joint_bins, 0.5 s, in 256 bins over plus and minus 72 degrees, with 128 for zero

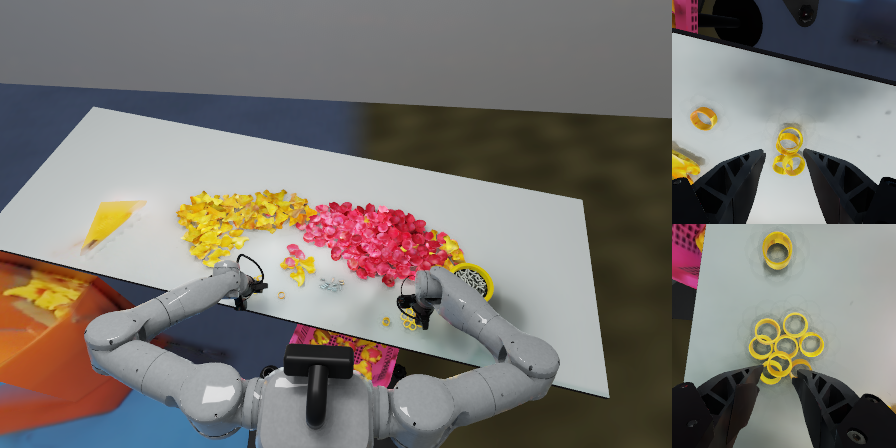R joints -19 -21 -5 -104 2 31 64, 355 -304 50, 0 0 -100, 100 4 0, 32. L joints 11 -20 17 -107 55 -29 -39, 419 263 48, 32 -11 -94, -2 99 -12, 32. Camera -116 -28 1301, 55 1 -84, 6 -100 2

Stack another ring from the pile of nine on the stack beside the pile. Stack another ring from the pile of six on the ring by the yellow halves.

128 128 128 128 128 128 128 102 130 132 129 125 143 130 135 102
